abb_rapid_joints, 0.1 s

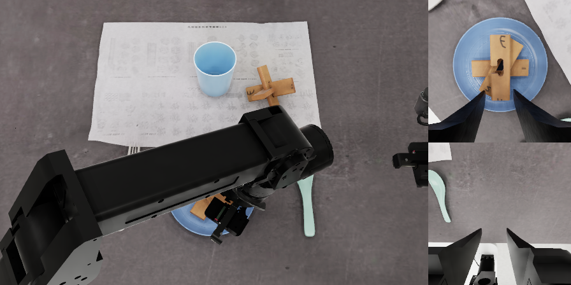R joints -8 80 68 -77 0 -8, 224 -335 128, -1 0 -100, 0 -100 0, 41. L joints -62 132 112 -76 -11 -119, 228 -52 36, 11 18 -98, 84 -54 -1, 45. Camera -7 -15 712, 45 -1 -89, -1 -100 1
T_ROB_R: MoveAbsJ [-7.9,80.0,67.6,-77.2,0.1,-8.4], vmax, fine, tool0;
T_ROB_R: g_MoveTo 40.6;
T_ROB_L: MoveAbsJ [-62.3,131.9,111.6,-76.3,-10.7,-119.4], vmax, fine, tool0;
T_ROB_L: g_MoveTo 45.1;

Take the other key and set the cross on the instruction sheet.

T_ROB_R: g_MoveTo 41.6;
T_ROB_L: g_MoveTo 45.8;
